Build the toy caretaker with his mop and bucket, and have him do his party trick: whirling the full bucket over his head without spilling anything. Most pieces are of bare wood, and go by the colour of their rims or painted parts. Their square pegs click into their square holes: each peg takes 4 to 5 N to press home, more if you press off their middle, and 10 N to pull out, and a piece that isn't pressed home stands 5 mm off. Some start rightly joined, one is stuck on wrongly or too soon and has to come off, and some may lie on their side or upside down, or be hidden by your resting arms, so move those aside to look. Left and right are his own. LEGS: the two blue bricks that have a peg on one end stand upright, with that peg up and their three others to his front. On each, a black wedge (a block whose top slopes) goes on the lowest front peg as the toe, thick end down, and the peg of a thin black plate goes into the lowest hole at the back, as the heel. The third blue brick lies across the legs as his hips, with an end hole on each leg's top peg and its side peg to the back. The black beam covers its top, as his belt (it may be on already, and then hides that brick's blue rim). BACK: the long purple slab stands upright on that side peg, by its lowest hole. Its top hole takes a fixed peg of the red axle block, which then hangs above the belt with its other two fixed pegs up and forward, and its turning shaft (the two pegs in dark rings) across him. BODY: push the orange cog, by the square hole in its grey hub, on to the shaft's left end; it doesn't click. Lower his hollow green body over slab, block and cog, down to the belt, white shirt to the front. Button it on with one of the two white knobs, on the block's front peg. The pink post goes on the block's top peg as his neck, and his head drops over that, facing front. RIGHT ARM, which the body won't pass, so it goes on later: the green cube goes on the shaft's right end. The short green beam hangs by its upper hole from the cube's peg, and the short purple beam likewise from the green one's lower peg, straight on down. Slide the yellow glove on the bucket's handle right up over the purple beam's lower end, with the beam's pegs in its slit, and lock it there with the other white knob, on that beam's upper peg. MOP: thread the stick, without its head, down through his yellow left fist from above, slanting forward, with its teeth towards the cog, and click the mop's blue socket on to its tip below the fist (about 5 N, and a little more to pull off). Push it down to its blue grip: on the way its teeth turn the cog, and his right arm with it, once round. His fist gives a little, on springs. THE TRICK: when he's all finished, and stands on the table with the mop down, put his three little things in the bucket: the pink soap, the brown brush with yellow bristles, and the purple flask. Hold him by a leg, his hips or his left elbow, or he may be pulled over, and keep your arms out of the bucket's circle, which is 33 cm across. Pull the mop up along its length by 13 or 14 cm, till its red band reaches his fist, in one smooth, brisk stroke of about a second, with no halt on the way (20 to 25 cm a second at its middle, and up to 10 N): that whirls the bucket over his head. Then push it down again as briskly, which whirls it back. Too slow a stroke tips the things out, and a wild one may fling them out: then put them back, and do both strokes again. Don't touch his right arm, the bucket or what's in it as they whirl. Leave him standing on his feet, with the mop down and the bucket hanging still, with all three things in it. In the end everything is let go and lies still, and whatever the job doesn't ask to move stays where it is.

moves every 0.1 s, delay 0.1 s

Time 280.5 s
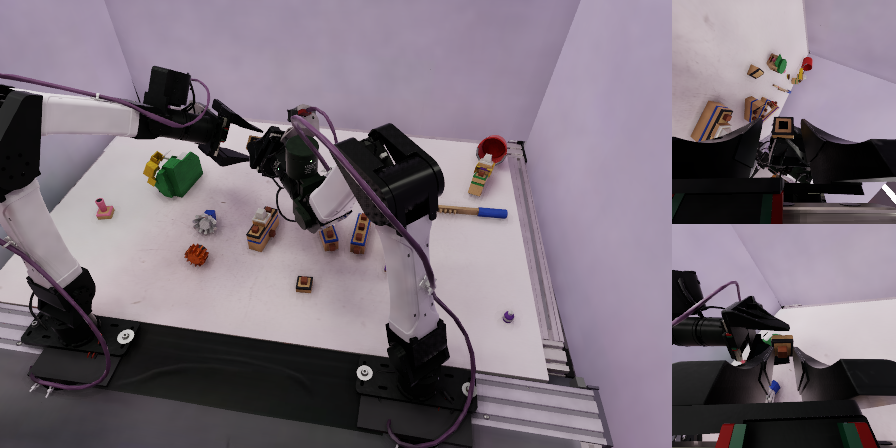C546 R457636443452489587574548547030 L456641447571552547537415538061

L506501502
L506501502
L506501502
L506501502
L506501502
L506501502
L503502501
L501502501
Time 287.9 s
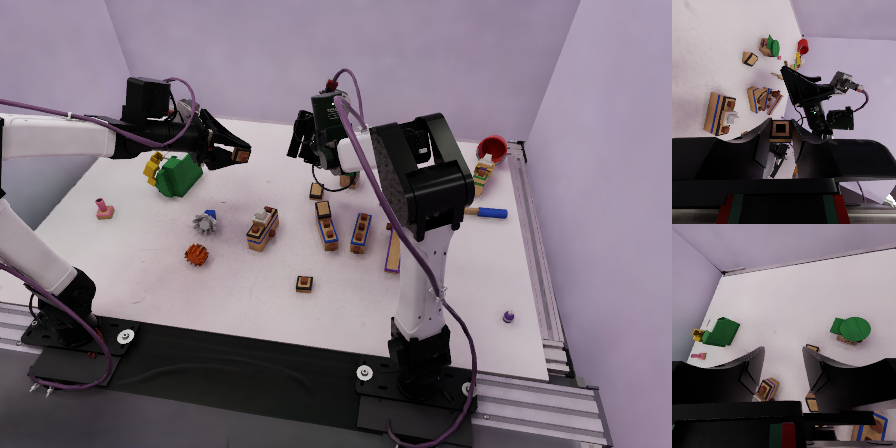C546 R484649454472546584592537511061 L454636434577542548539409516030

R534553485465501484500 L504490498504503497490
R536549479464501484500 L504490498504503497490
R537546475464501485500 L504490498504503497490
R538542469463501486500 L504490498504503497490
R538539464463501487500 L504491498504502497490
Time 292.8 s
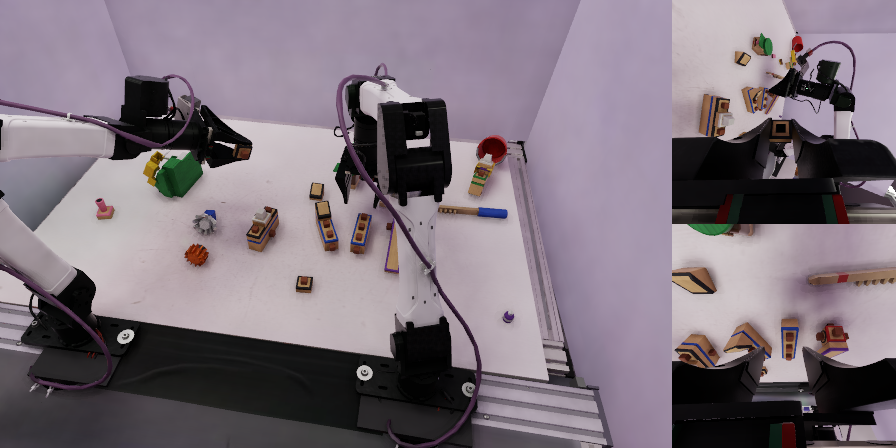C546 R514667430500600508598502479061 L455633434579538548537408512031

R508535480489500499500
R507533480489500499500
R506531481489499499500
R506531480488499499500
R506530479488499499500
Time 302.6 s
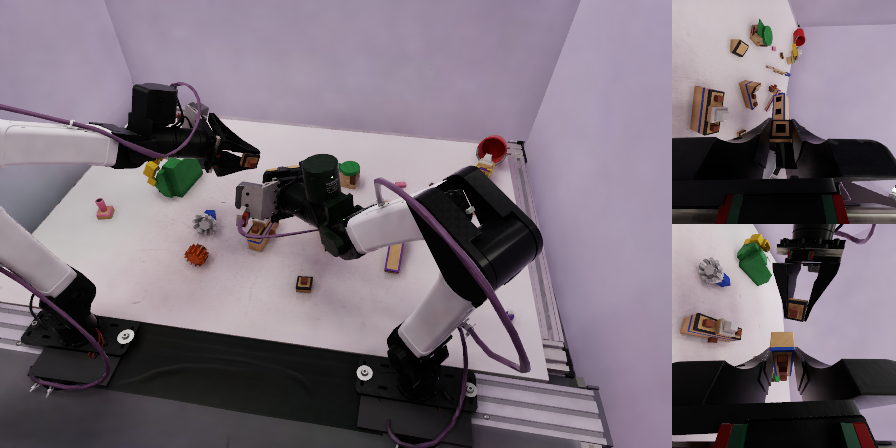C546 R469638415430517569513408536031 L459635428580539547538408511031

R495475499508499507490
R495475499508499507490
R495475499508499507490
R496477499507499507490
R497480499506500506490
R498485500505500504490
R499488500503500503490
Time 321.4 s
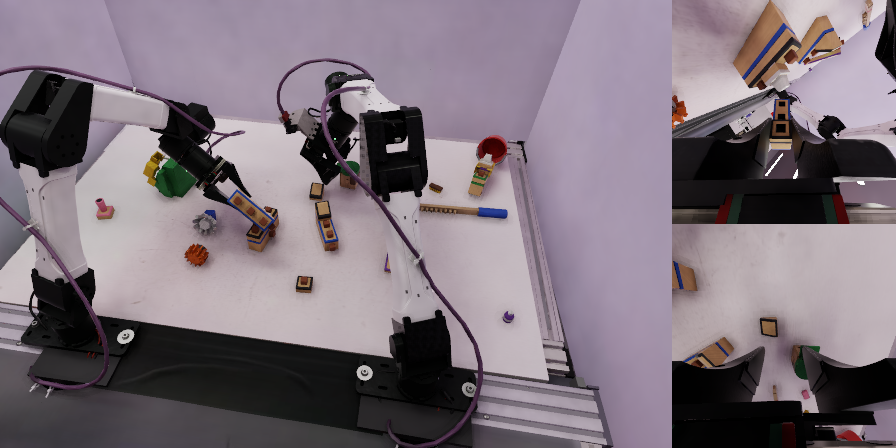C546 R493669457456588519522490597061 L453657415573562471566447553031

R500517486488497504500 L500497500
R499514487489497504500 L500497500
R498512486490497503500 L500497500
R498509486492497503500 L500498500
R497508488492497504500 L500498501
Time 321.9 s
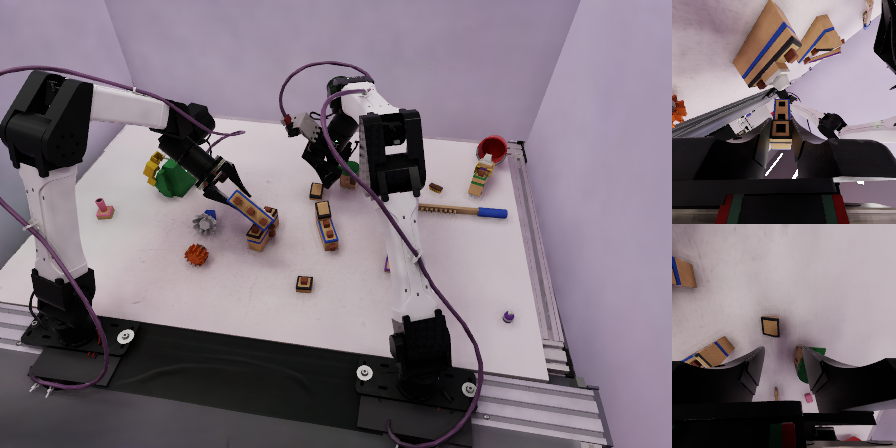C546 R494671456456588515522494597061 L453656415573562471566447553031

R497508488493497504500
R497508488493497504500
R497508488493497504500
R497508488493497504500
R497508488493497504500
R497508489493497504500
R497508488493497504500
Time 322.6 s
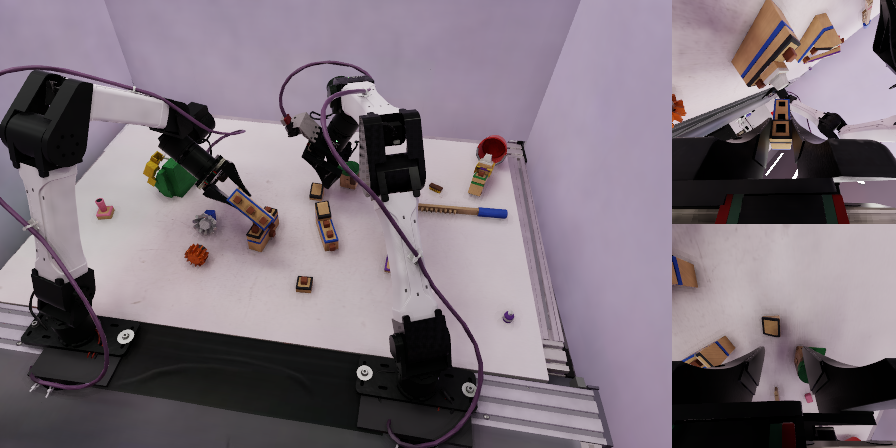C546 R493671456455588515521495598061 L453656415573562471566447553031

R498508489493498503500
R499508491494498502500
R499508492494499502500
R499508492495499502500
R499507493495499502500
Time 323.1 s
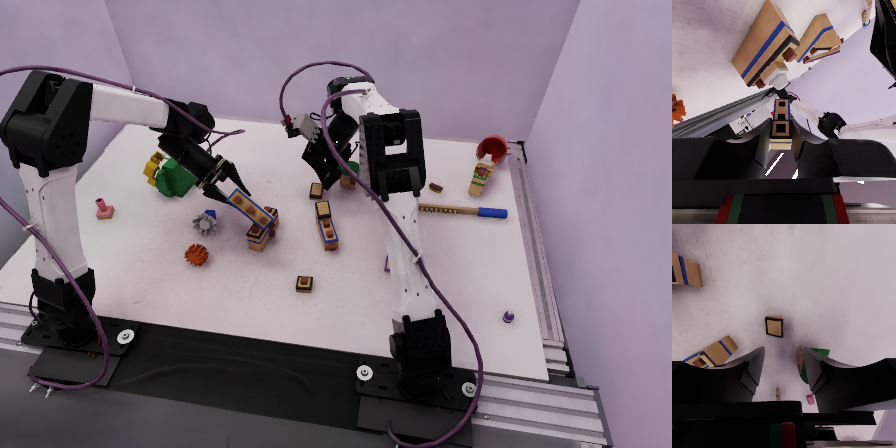C546 R493672455455588513521496598061 L453656415573562471566447553031

R499507493495499502500
R499507493495499502500
R499507493495499502500
R499507493495499502500
R499506494495499502500
R499504495497499502500
R499500498
R499498498
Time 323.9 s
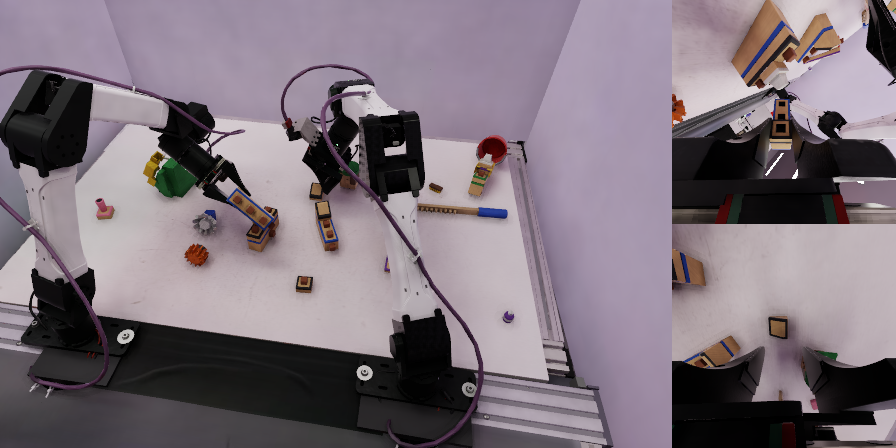C546 R493674453454588509520500598061 L453656415573562471566447553031

R499498498
R499498499
R500498499
R495504496501500501500
R490508493502501501500
R490510493
R488503497504501501500
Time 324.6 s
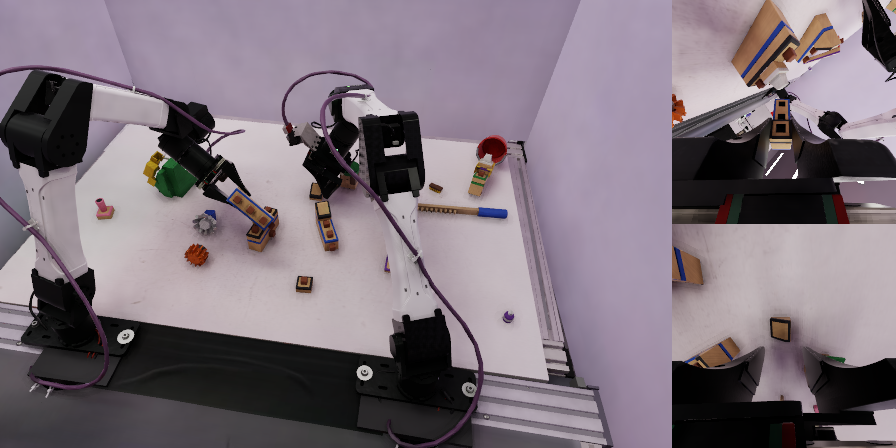C546 R493678451453588507520503598061 L453656415573562471566447553031

R488493506506502501500
R486491507507501501500
R487492505505501501500
R488495502504501500500
R489497501
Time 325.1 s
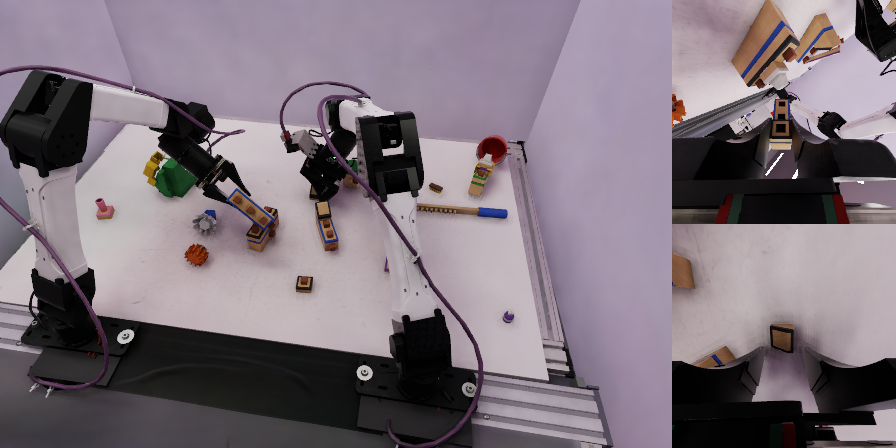C546 R491681453452587509521501598061 L453656415573562471566447553031

R489500500
R491500499
R493500498
R494501497
R495501496
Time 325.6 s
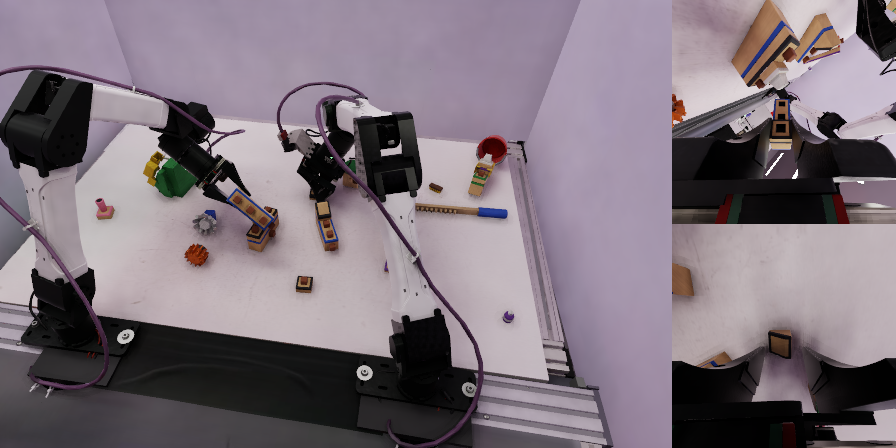C546 R489681453452587511521499598061 L453656415573562471566447553031

R495501496
R495500496
R495499497
R495499497
R495499497
R495499497
R495499497
R496499497
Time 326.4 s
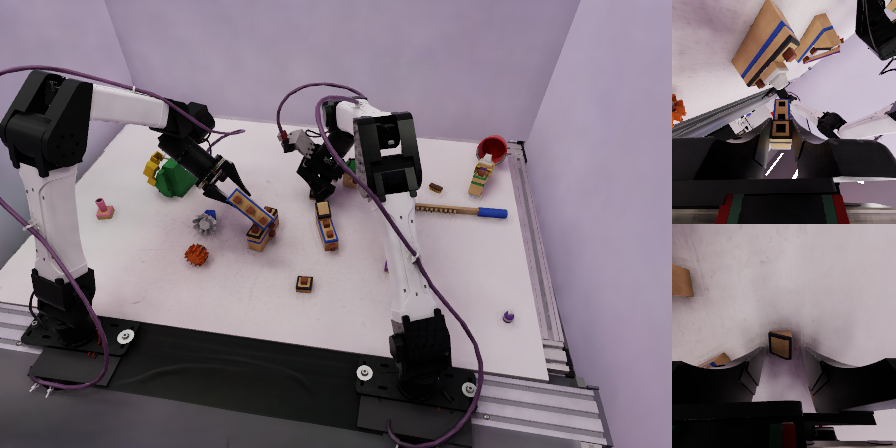C546 R488682453452587511521500598061 L453656415573562471566447553031

R498498498
R501497500
R502497499
R502497499
R502497499
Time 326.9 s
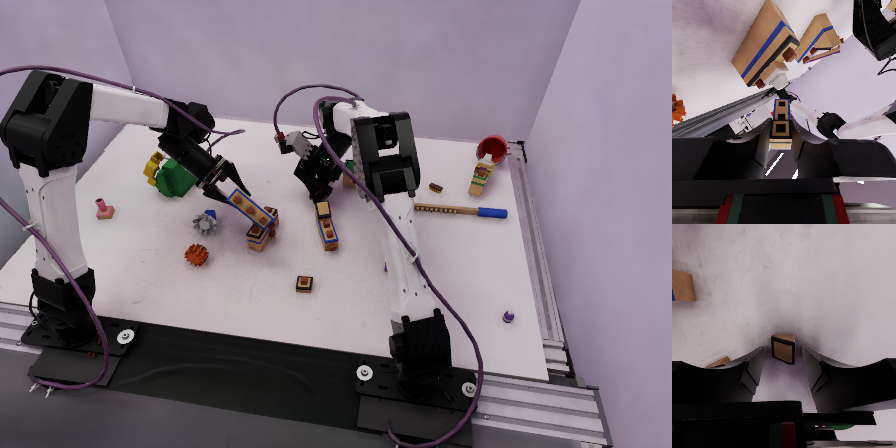C546 R487682453452587511521500598061 L453656415573562471566447553031

R502497499
R502497499
R502497499
R502497499
R502497499
R502497499
R502497499
R502497499
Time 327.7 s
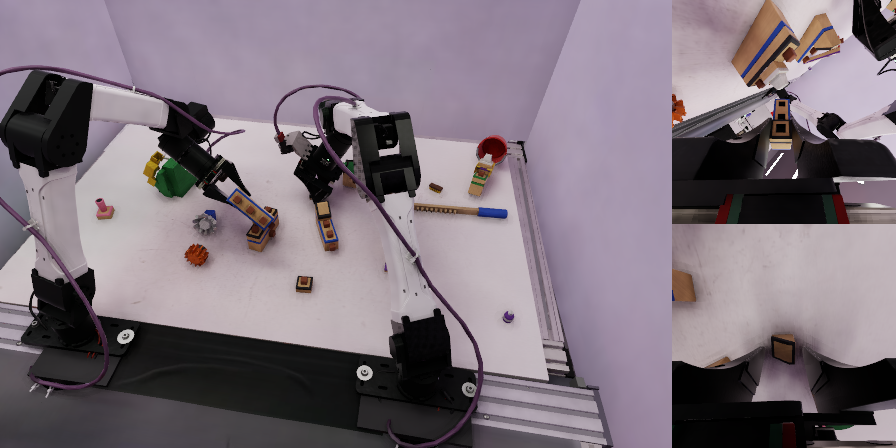C546 R488682453452587511521499598061 L453656415573562471566447553031

R502497500
R502497500
R502497500500500500460
R502497500500500500460
R501497500500500500469
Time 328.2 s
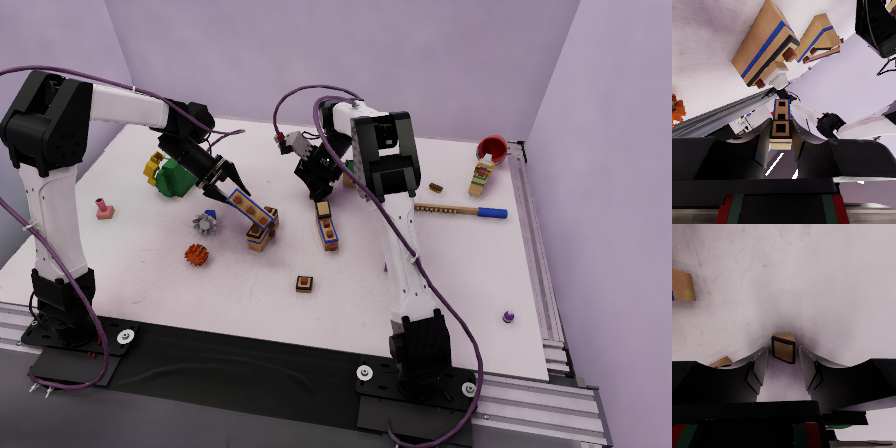C546 R488682453452587511522499598031 L453656415573562471566447553031

R501497500500500500489
R501497500500500500489
R501497500500500500489
R501486500
R500475501
R498460497500499500490
R495448497502499500490
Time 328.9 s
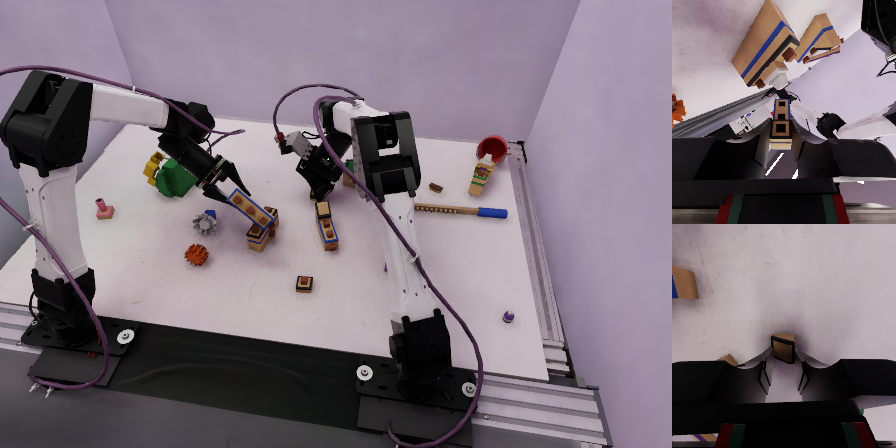C546 R488680452453588510522500598031 L453656415573562471566447553031

R493445493503498499490
R489445484503497498490
R485446479503496497490
R484447475504495497490
R488459483503497498490
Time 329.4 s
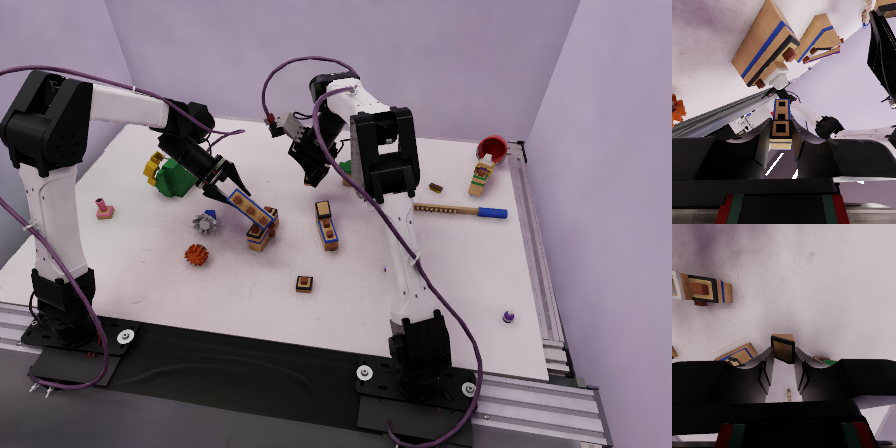C546 R484664447455589509517498599031 L453656415573562471566447553031

R489463481504496497490
R489465480505496495490
R487463475506494493490
R488469479505495495490
R487471475506493494490
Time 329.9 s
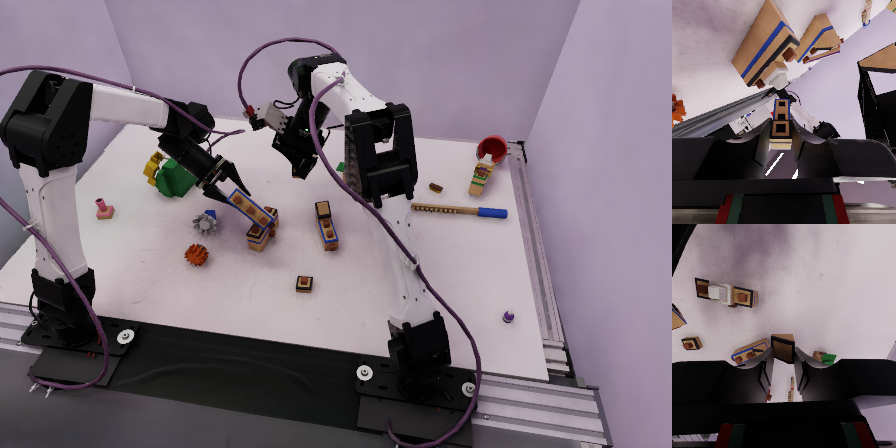C546 R477652438459591511509492599031 L453656415573562471566447553031

R489476474507491492490
R490481475507491490490
R487479471509488489490
R484477470511485488490
R492484478509488490490
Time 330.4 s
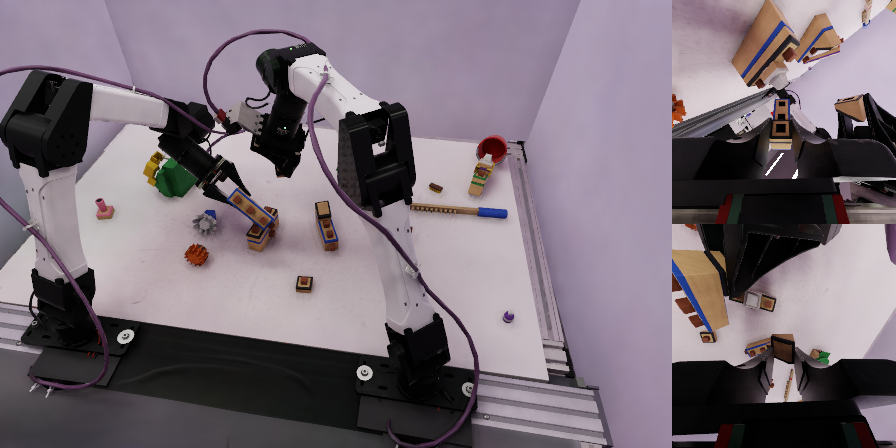C546 R470644427467593514496484599031 L453656415573562471566447553031

R492483479511487489490
R493484479512486488490
R492483475514484486490
R488479472515481486490
R488478471517481486490
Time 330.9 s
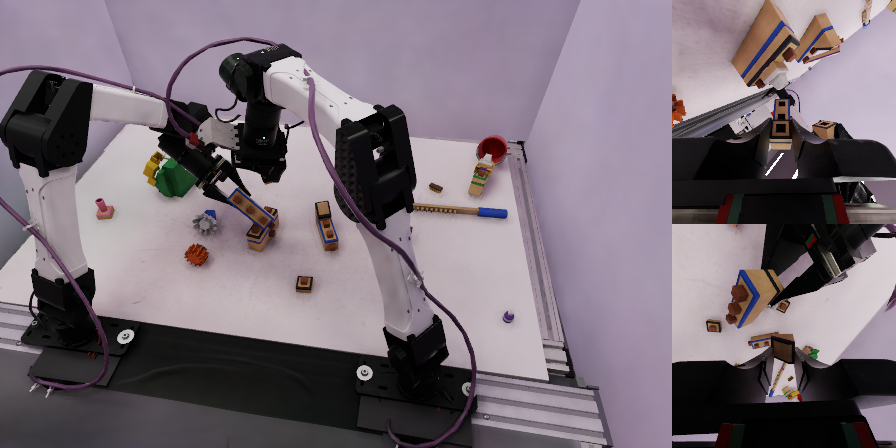C546 R465639416476595520474474593031 L453656415573562471566447553031

R492479474517482486490
R494481476517482486490
R493480479518482487490
R493481480519482487490
R492482481520483488490
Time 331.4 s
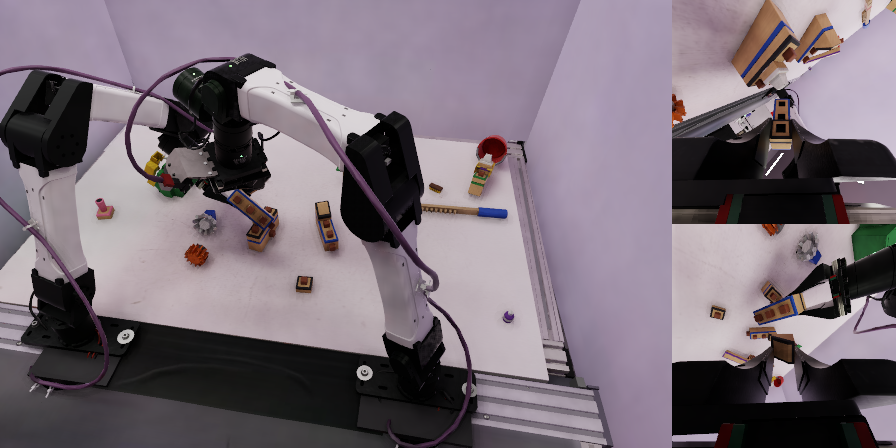C546 R460633403483594530451465580031 L453656415573562471566447553031

R490484482521483489490
R488486485521483490490
R485500493519486491490
R482510501517489494490
R482517507514492496490
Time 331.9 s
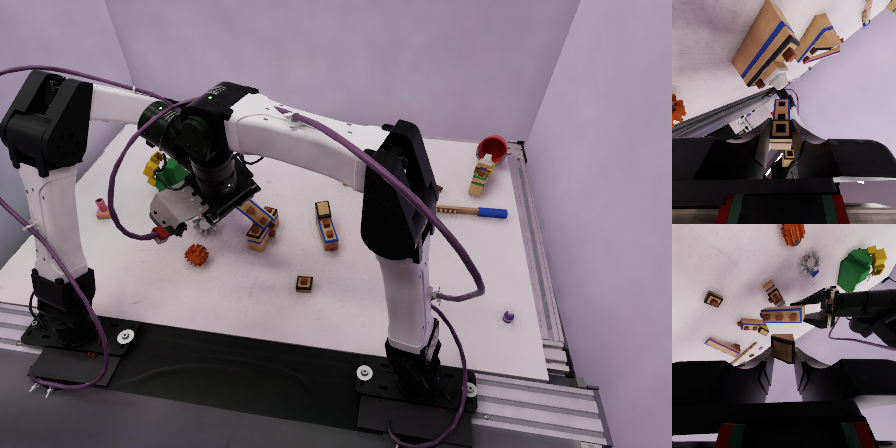C546 R457631392486589543430460559031 L453656415573562471566447553031

R483514510512494498490
R484507514510496500490
R486504517508498501490
R489504518507499501490
R491507518505499500490
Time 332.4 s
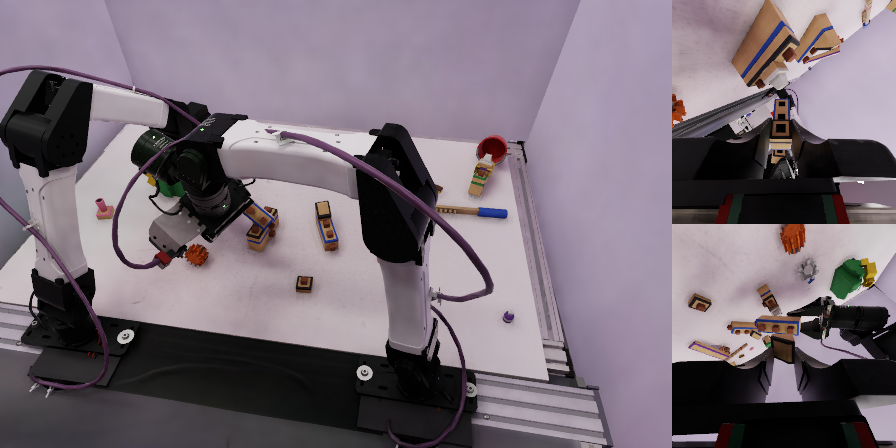C546 R453636393485585550425457551031 L453656415573562471566447553031

R493510517504499498490
R494511517504500498490
R495513518503500497490
R496515518503501497490
R497512516502501497490
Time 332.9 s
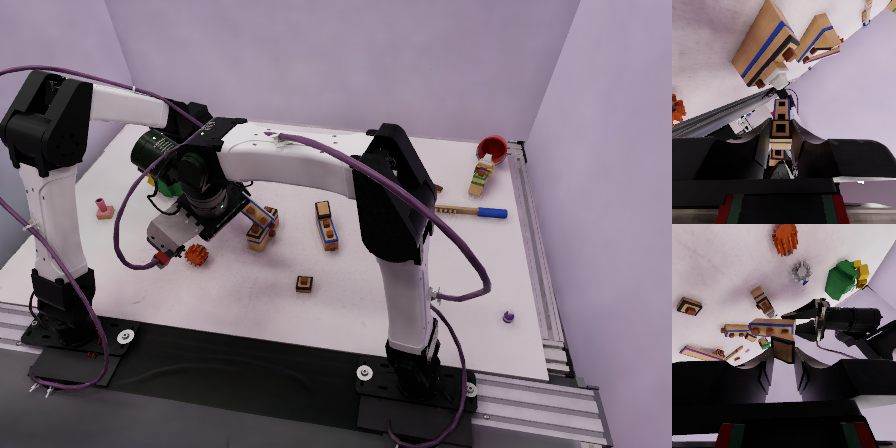C546 R450638395483584551425455549031 L453656415573562471566447553031

R498510514502501497490
R498508512502501497490
R498507511502501498490
R498507511502501498490
R498507511502501498490
R499507511502501498490
R499507511502501497490
R499507510502500497490
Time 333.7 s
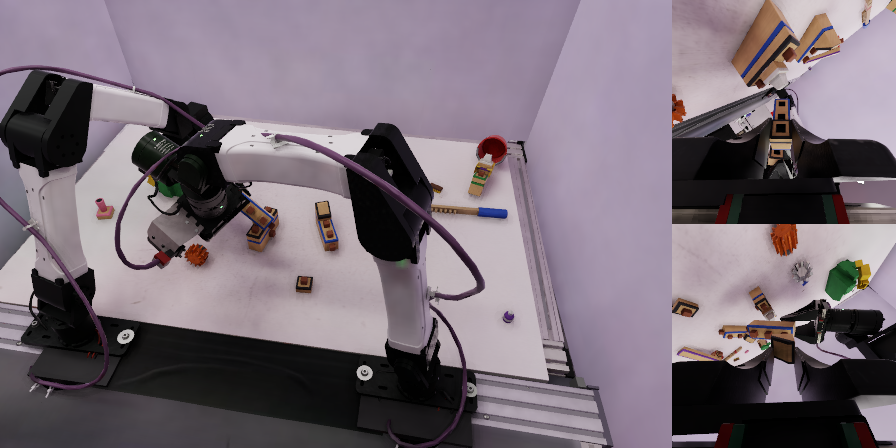C546 R450639397483584552425455549031 L453656415573562471566447553031

R500505508502500498490
R500504508
R500504507
R500503507
R500502507
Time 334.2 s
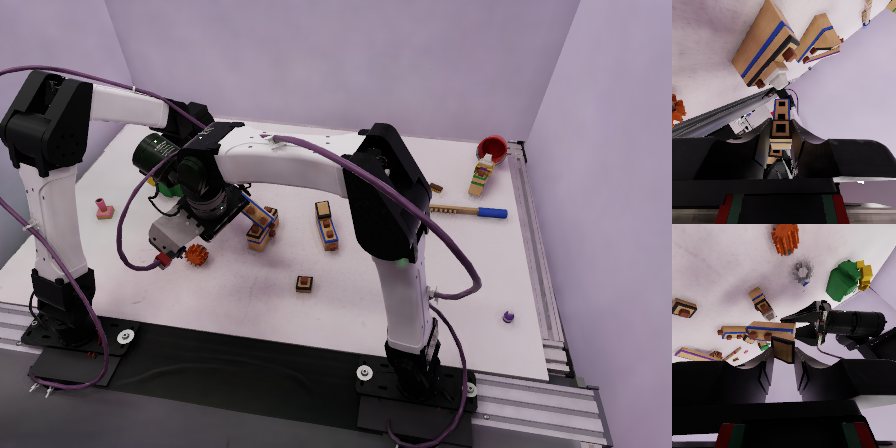C546 R450640397484584552425456548031 L453656415573562471566447553031

R500502507
R500502507
R500502506
R500502505
R500502503
R500502503
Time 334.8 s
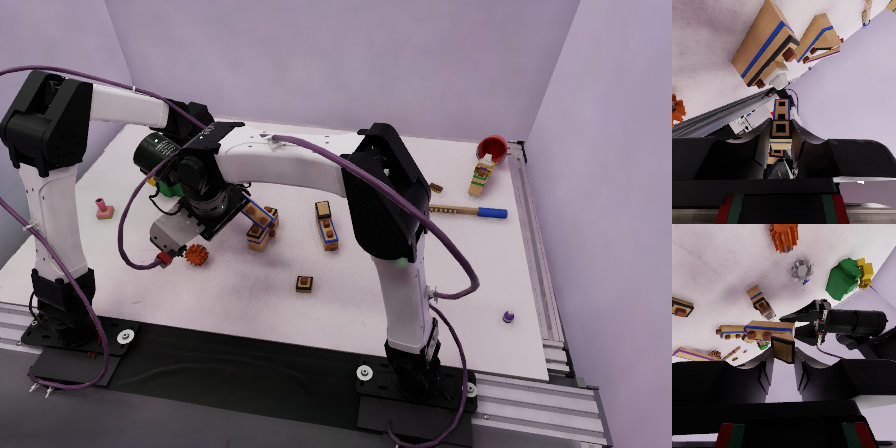C546 R450640398484584553425455548031 L453656415573562471566447553031

R500502503
R500502503
R500502502
R500502502
R500502502
R500502502
R500502502
R499503505501504499490
R498505508501506499490
R498503507501506499490
R498497507501505502490
R499491506501504504490
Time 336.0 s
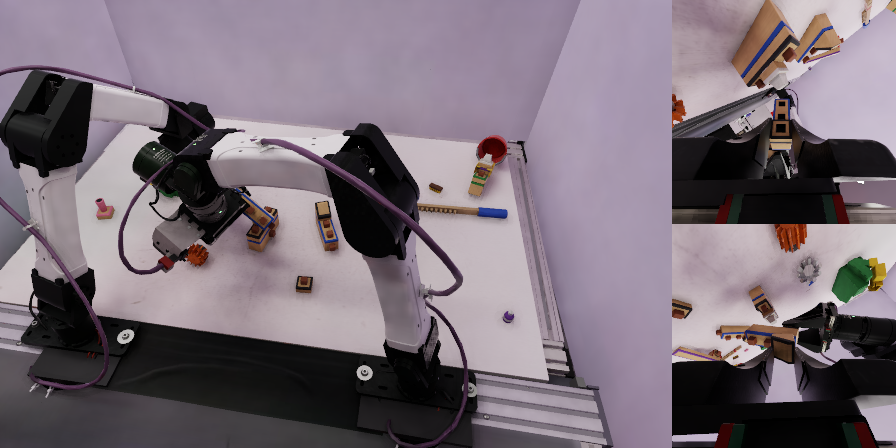C546 R450645400490584553423459550031 L453656415573562471566447553031

R499489506501503504490
R499490506501503504490
R498490506501502504490 L500499499
R499492507501502504490
R500493508501503504490 L500498498499500500490
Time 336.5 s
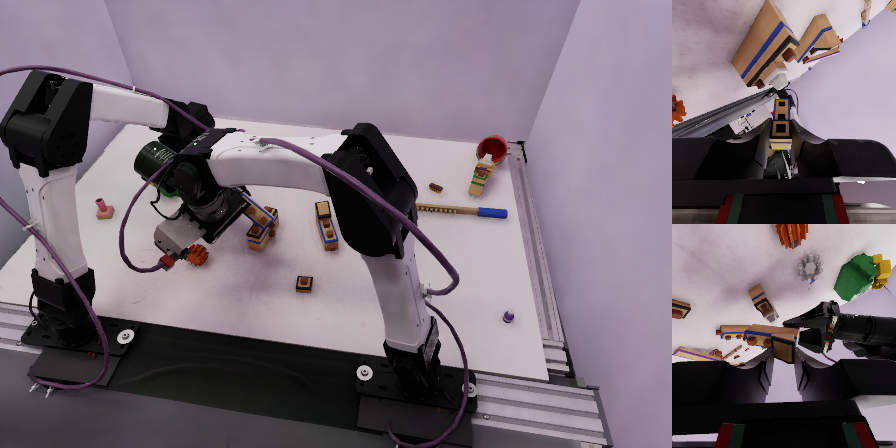C546 R451645401490584553424459551031 L453656416573562471566447553031

R500494509501503503490 L500498496
R501495509501503503490 L500497495497501500490
R502496509501502502490 L500496493497501499490
R502496508501502502490 L500496493497501500490
R502496507 L501496493497501500490
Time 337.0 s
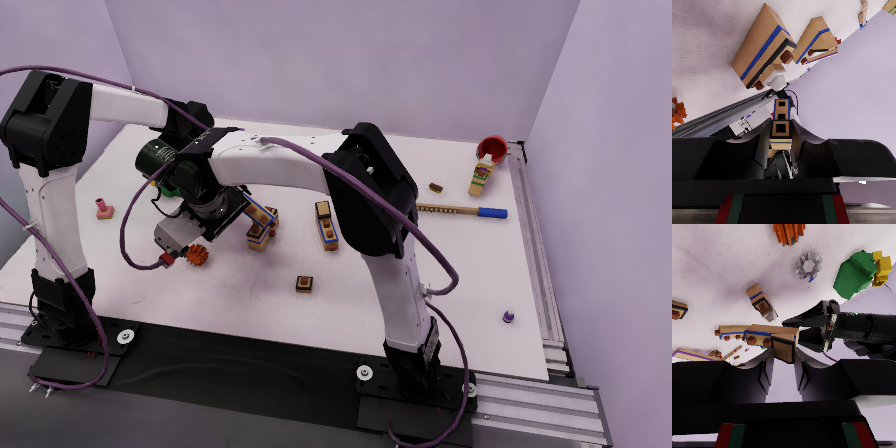C546 R450645402490584554425458551031 L453656417574562473565446553031

R502496507 L501496492497501500490
R502496507 L501496492497501500490
R502496507 L501496492497501500490
R502496507 L501496492497501500490
R502496507 L501496492497501500490
R502496507 L500496493497501500490
R502496506 L499496494497501500490
R501498506502500501490 L499497495
R500500505504499501490 L500498495
R499499506504499501490 L500498495
R499498506504499501490 L500498495
R499495506503500500490 L501497494
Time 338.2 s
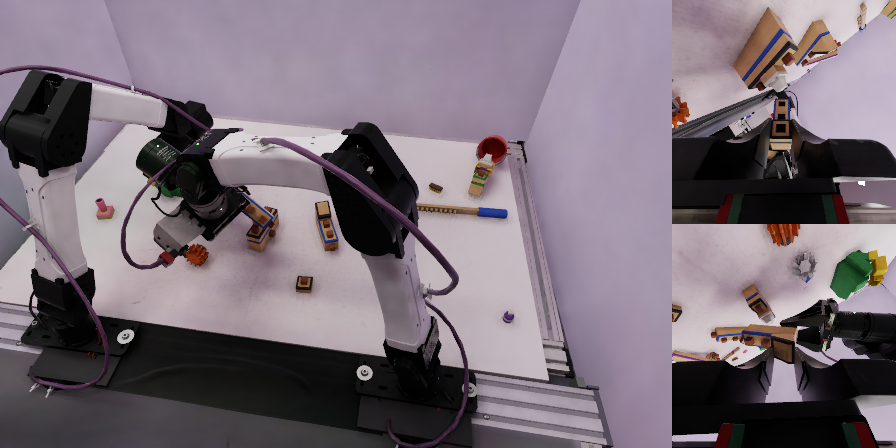C546 R450645403488583555425456550031 L452656417573563473565446553031

R499494506503500501490 L502497493498501499490
R499494506503500501490 L502497493
R499494506503500501490 L502497493
R499494506503500501490 L502497493497501499490
R499494506503501501490 L502497493497501499490
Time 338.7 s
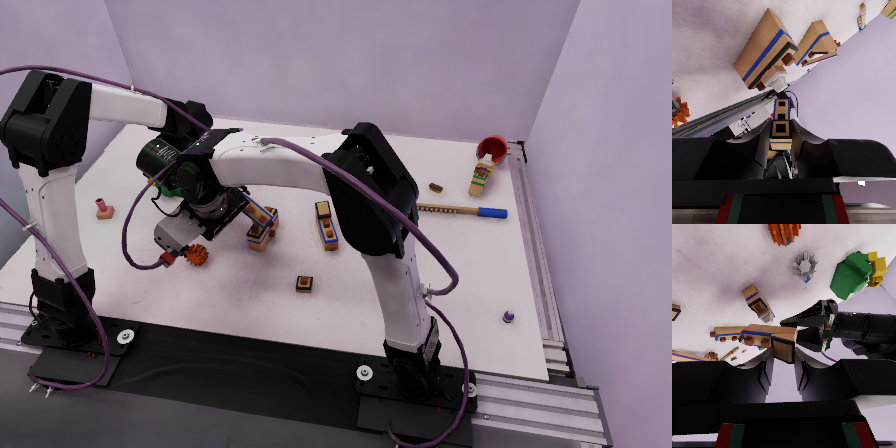C546 R450645403488583555424457549031 L452656417573563473565446553031

R499494506503501501490 L502497493497501499490
R499494506503501502490 L502497493497501499490
R499494506503501502490 L502497493497501499490
R499494506503501501490 L502497493
R503496505502502501490 L501498494
R506497505502503500490 L500498494
R507497505502504500490 L500498495498501500490
R509495506502504500490 L500499494
R511493507503504500490 L499500494
R511492508503504500490 L499500494
R513490509503504500490 L499501494498502501490
R515488510504505499490 L498502494
R515488510504505499490 L498502494
R515489510504505499490 L498502494
R514489509504505499490 L498502494
R514489509504505499490 L498502494
R514489509504505499490 L498502494
R514489509504505499490 L498502494
R514489509504505499490 L498502494
R514489509504505499490 L498502494
R512492508503504499490 L499500494
R509495506502504499490 L500499494498501500490
R508497505502503500490 L500498494
R510495506502504499490 L500499494
R512492508503504499490 L499500494
R512492508503504499490 L499500494
R514490509503505499490 L499501494498502501490
R516488510504505499490 L498502494
R515488510504505499490 L498502494
R515488510504505499490 L498502494
R515489510504505499490 L498502494
R515489509503505499490 L498502494
R515489509503505499490 L498502494
R515489509504505499490 L498502494
R515489509504505499490 L498502494
R515489509503505499490 L498502494
R517491510503505498490 L498501493
R519494510503505497490 L498499492497502500490
R519494510503505497490 L498499491497502500490
R521495509502506497490 L498499492497502500490
R523496508502506496490 L498498492497502500490
R524498507501506495490 L498498492497502500490
R525498507501505494490 L498498493497502500490
R524499506501505494490 L498498493497502500490
R524499506501505494490 L498498493497502500490
R524500506501505494490 L498498493497502500490
R523500506501505494490 L498498493
R523500505501505494490 L498498493
R523500505501505494490 L498498493
R523500505501505494490 L498498493
R523500506501505494490 L498498493
R524498506502505494490 L497500493498502501490
R526496507503505494490 L496502494
R525496507503505494490 L496502494
R525497507502505494490 L496502494
R523499506502505494490 L497503495
